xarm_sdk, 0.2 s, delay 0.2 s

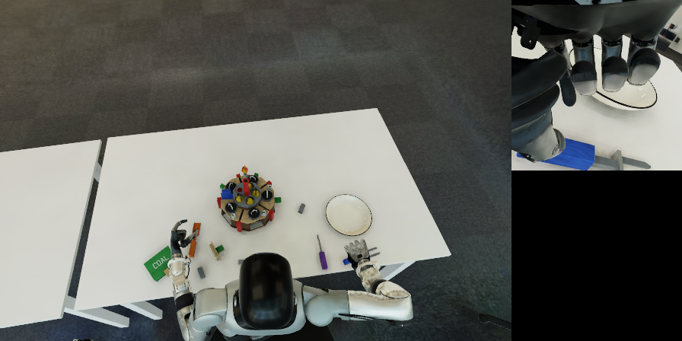R 191 -330 57, 13 -25 -96, -97 -24 -7, 31, tips -13 -75 136, -14 -119 135, 2 -82 86, 16 -84 82, 28 -86 76. L 297 258 116, 71 -69 15, 70 71 -5, 49, tips 13 66 138, 10 129 135, 17 82 84, 30 83 78, 44 87 71. Camera -136 10 1121, 56 0 -83, -2 -100 -2
right.set_servo_cartesian([190.8, -330.3, 56.8, -175.8, -16.1, -77.0])
right.set_gripper_position(343)
right.move_thumb(-12.6, -74.9, 136.0)
right.move_index(-13.7, -118.5, 134.6)
right.move_middle(1.6, -82.4, 85.8)
right.move_ring(15.6, -84.0, 81.6)
right.move_little(28.3, -86.4, 75.8)
left.set_servo_cartesian([296.5, 258.4, 115.6, -20.1, 81.1, -64.8])
left.set_gripper_position(541)
left.move_thumb(13.0, 66.4, 138.3)
left.move_index(10.4, 128.9, 135.4)
left.move_middle(17.0, 81.7, 84.4)
left.move_ring(30.2, 83.3, 78.2)
left.move_little(43.8, 86.8, 71.1)

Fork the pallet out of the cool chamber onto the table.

right.set_servo_cartesian([190.4, -328.8, 28.9, -179.8, -19.8, -73.3])
right.set_gripper_position(378)
right.move_thumb(-12.6, -75.0, 136.0)
right.move_index(-13.6, -118.2, 134.5)
left.set_servo_cartesian([296.7, 258.3, 115.7, -20.3, 81.0, -64.9])
left.set_gripper_position(526)
left.move_thumb(12.8, 65.8, 138.4)
left.move_index(10.3, 129.4, 135.4)
